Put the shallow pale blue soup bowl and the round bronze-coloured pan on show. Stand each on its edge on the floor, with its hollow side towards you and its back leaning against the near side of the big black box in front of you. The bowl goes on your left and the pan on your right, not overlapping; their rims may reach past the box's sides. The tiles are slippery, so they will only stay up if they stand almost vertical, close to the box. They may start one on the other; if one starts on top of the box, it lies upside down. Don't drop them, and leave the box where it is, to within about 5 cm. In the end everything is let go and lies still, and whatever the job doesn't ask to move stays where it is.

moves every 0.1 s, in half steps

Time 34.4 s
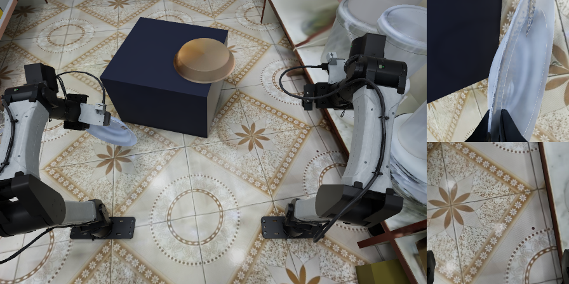C558 R578630365500586550600500500098 L409654372526584548489552415007

hold
hold
hold
hold
L508506526
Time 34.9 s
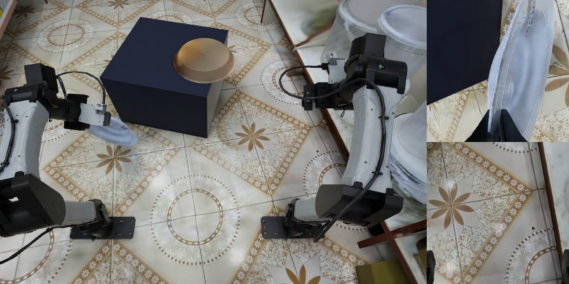C558 R578630365500586550600500500098 L409654372526583549489553416007

L514514551498502498494
L517524571
L521528577492500499494
L512508559
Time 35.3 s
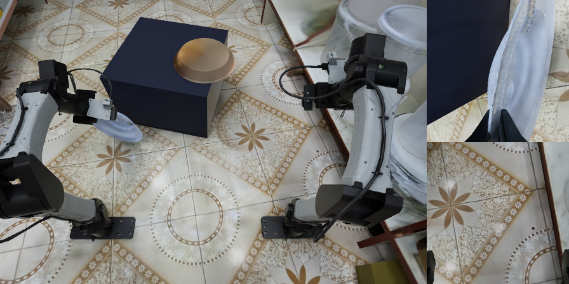C558 R578630365500586550600500500098 L411659381529584546488551415007

L508498554
L506496552500496504494
L508498556
L507502548
